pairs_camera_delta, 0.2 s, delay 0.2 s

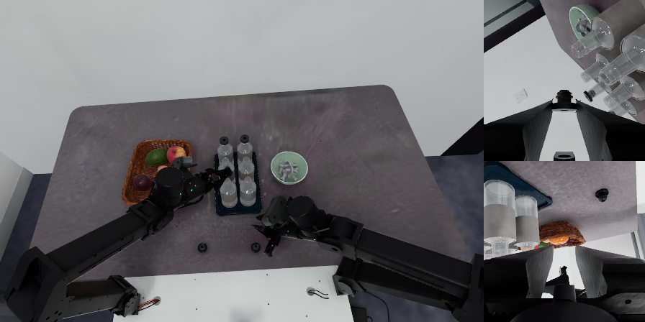R 45 174 792, -74 6 67, -45 71 -55, 25. L -48 33 803, 75 -38 54, -50 21 84, 28. Camera 920, -1 -51 -86

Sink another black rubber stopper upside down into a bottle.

R: position x=+22 y=+38 z=+15 rotation rx=-7.2 ry=+14.5 rz=-11.0 grip=+1 | L: position x=-4 y=-20 z=+17 rotation rx=+7.8 ry=-15.2 rz=+10.3 grip=-28
